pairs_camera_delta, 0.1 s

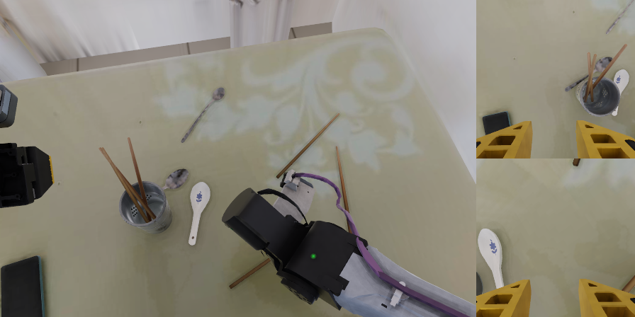R 45 111 608, -15 -8 99, 86 47 17, 30. L -271 16 425, -3 -5 100, 99 -11 3, 28. Camera 698, 0 -40 -92

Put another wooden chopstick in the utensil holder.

R: position x=+40 y=+26 z=+13 rotation rx=-12.2 ry=+5.9 rz=+8.9 grip=+1 | L: position x=+0 y=+0 z=+0 rotation rx=-0.1 ry=-0.1 rz=+0.0 grip=+1
